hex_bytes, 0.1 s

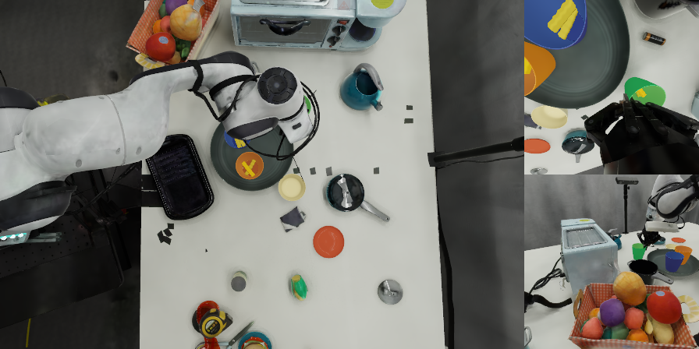R 93 869 224, 19 98 7, 31 -13 94, 4. Camera 938, 0 100 7, 100 0 0

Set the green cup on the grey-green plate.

7EE7FE7597DE814720FF2
